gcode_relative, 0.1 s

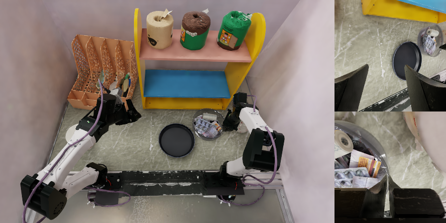R 256 -341 57, 23 -6 -97, -50 -86 -7, 2. L 257 145 195, 67 -44 -59, -11 -85 51, 68. Camera -175 24 944, 52 -5 -85, -2 -100 4

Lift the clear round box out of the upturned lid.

T1 G91 G1 X0.6 Y0.1 Z1.7 A0.1 B0.1 C-0.1 S20.7
T2 G91 G1 X0.0 Y0.0 Z0.0 A0.0 B0.0 C0.0 S67.4
